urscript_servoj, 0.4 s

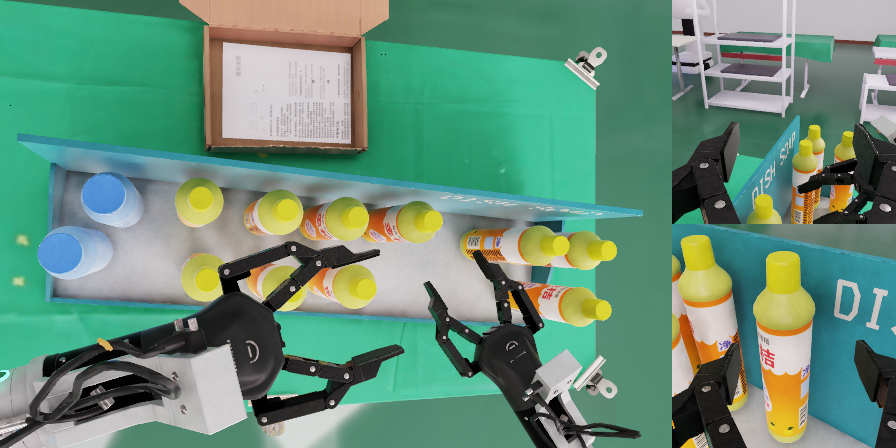R joints 20 -47 -49 79 44 -41 -102, 419 -157 218, 87 45 -22, 46 -89 0, 74. L joints -72 42 47 -54 25 80 17, 411 22 448, 22 -98 0, -98 -22 0, 75. Camera 464 180 889, 2 -26 -96, -3 -96 26
servoj([0.3445, -0.8205, -0.8547, 1.3726, 0.7764, -0.7078, -1.7735]) # right
rq_move(79) # right
servoj([-1.2601, 0.7411, 0.8280, -0.9361, 0.4320, 1.3981, 0.3036]) # left
rq_move(76) # left

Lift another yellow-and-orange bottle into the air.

servoj([0.2948, -0.9153, -0.8061, 1.3750, 0.8051, -0.6965, -1.8745]) # right
rq_move(78) # right
rq_move(75) # left
